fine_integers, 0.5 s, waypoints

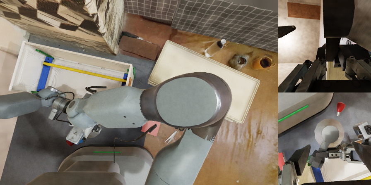R 201 61 375, -27 27 -93, 46 88 12, 81. L 215 32 299, -46 -88 -12, -5 16 -99, 20. Camera 303 -199 1137, 9 2 -100, 0 -100 -2
20118,6092,37493,-6323,-27276,-2911,8063,21483,3222,29888,-3765,-20684,17764,2001

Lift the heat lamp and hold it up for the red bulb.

19333,6814,35510,-6166,-27219,-2910,8022,21489,3203,29916,-3777,-20687,17757,0
